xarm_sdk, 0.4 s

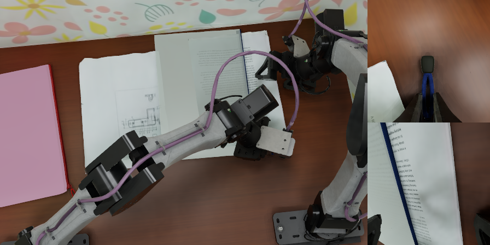R 355 -264 37, 9 54 -84, -16 -82 -55, 89. L 186 -226 14, -26 -55 -79, -92 39 3, 10. Camera 12 -4 1018, 25 -3 -97, -10 -99 0
right.set_servo_cartesian([355.3, -263.8, 37.1, -146.9, 0.7, -10.5])
right.set_gripper_position(846)
left.set_servo_cartesian([186.3, -225.8, 14.1, 178.1, -37.3, -111.9])
left.set_gripper_position(96)

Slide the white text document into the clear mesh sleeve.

right.set_servo_cartesian([359.2, -271.1, 56.9, -125.6, 0.2, -15.4])
right.set_gripper_position(850)
left.set_servo_cartesian([186.3, -225.7, 14.1, 178.2, -37.3, -112.0])
left.set_gripper_position(0)
